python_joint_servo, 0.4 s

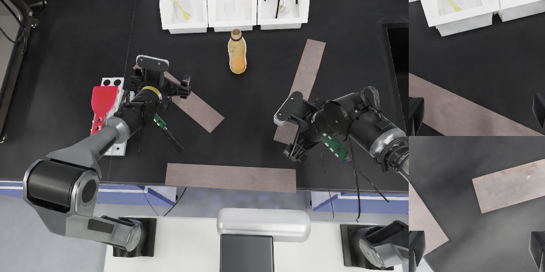R joints 28 83 -54 9 54 -31, 244 -137 114, 15 21 -97, 83 -56 0, 84. L joints -12 96 -46 -9 -11 13, 429 209 122, 82 -14 -56, -23 -97 -10, 87. Camera -20 -9 834, 34 14 -93, 4 -99 -14
right.servo_j([0.485, 1.455, -0.946, 0.152, 0.937, -0.543])
right.gripper.move(0.084)
left.servo_j([-0.218, 1.677, -0.797, -0.158, -0.187, 0.225])
left.gripper.move(0.087)

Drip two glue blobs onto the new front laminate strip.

right.servo_j([0.335, 1.189, -0.552, 0.223, 0.849, -0.773])
left.servo_j([-0.439, 1.914, -0.833, -0.002, -0.667, 0.012])
left.gripper.move(0.099)
